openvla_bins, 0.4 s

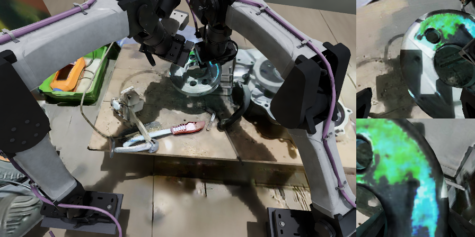R 107 -170 650, 4 29 96, 96 -29 5, 54. L -17 -186 591, 28 2 96, 88 39 -26, 85. Camera 618, -4 -47 -88

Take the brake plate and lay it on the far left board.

128 128 128 128 127 128 85 128 128 128 128 128 128 242
